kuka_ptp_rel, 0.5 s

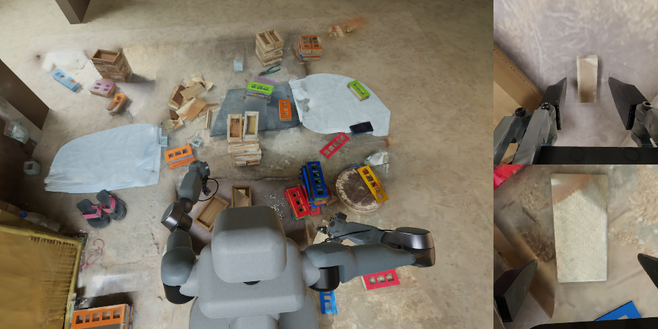R joints -32 12 -61 100 126 -1 33, 242 -443 98, 15 -9 -98, -54 -84 -1, 101. L joints 15 -77 17 -28 -146 -24 -63, 574 241 63, 0 1 -100, 95 31 0, 44. Camera -101 2 1587, 49 -2 -87, -7 -100 -2

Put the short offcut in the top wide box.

R: GRIP(101.4)
L: PTP_REL {A1 0.06, A2 -0.58, A3 -1.35, A4 0.84, A5 1.15, A6 0.41, A7 0.06}
L: GRIP(43.8)
